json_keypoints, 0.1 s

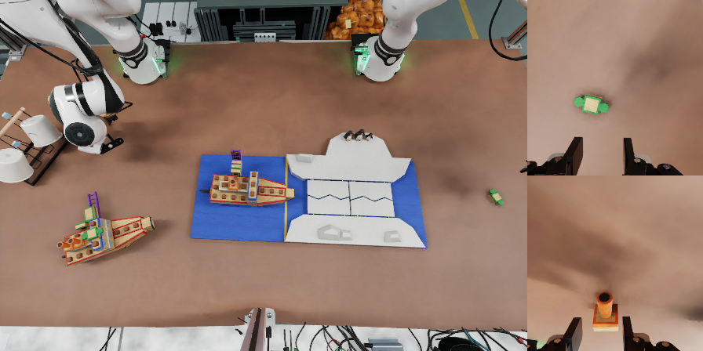R 287 -631 53, -56 -37 -74, 57 -83 -1, 41. L 559 853 173, -1 0 -100, -82 -57 0, 40. Camera 826 30 936, -33 -2 -94, 0 100 -2
{"right": {"points": [353.8, -586.5, 141.9, 270.0, -606.4, 53.1, 304.3, -656.5, 52.7]}, "left": {"points": [559.7, 852.6, 292.8, 534.2, 835.9, 172.9, 583.9, 870.3, 172.8]}}

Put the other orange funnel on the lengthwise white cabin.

{"right": {"points": [344.7, -593.6, 123.7, 260.3, -613.5, 35.4, 294.0, -664.1, 35.5]}, "left": {"points": [559.7, 852.6, 292.7, 534.0, 835.8, 172.8, 584.1, 870.5, 172.7]}}
